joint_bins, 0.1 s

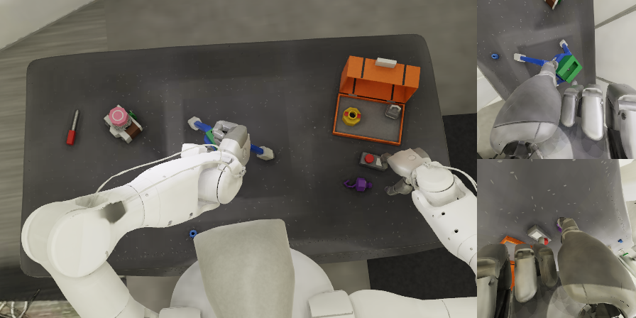R joints 68 -92 -4 105 -102 11 -1, 352 -404 62, -11 6 -99, -99 11 11, 52, tips -53 -67 198, -50 -127 197, -23 -77 97, -4 -81 91, 15 -88 82. L joints 140 -19 -46 115 -102 21 -14, 445 33 255, 58 38 -73, 51 -86 -4, 56, tips -50 66 200, -48 132 199, -21 75 100, -1 76 94, 18 83 84. Camera 75 26 1538, 24 -2 -97, -10 -100 0

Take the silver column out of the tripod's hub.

128 128 128 128 128 128 128 142 128 128 128 128 128 128 128 128 128 128 128 128 128 128 128 128 128 127 128 127 128 128 150 128 128 128 128 128 128 128 128 128 128 128 128 128 128 128
